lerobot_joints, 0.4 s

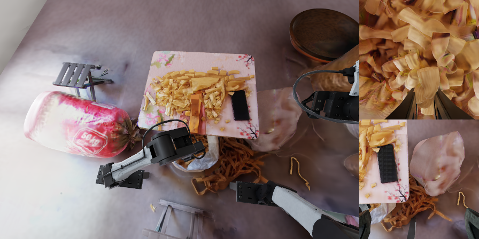R joints -14 76 99 -85 -6 -11, 271 -356 323, 49 -1 -87, -1 -100 1, 98. L joints -63 152 62 5 -9 -1, 175 25 -233, 17 -1 -98, -87 -48 -15, 21. Camera 55 5 731, 32 9 -94, 11 -99 -5
{"right_j1.pos": -13.6, "right_j2.pos": 76.0, "right_j3.pos": 99.3, "right_j4.pos": -84.5, "right_j5.pos": -6.0, "right_j6.pos": -11.4, "right_grip.pos": 100, "left_j1.pos": -62.7, "left_j2.pos": 151.8, "left_j3.pos": 61.7, "left_j4.pos": 5.1, "left_j5.pos": -8.8, "left_j6.pos": -0.8, "left_grip.pos": 21}

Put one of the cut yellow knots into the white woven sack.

{"right_j1.pos": -13.6, "right_j2.pos": 76.0, "right_j3.pos": 99.3, "right_j4.pos": -84.5, "right_j5.pos": -6.0, "right_j6.pos": -11.4, "right_grip.pos": 100, "left_j1.pos": -62.7, "left_j2.pos": 151.8, "left_j3.pos": 61.3, "left_j4.pos": 5.3, "left_j5.pos": -8.9, "left_j6.pos": -0.5, "left_grip.pos": 20}
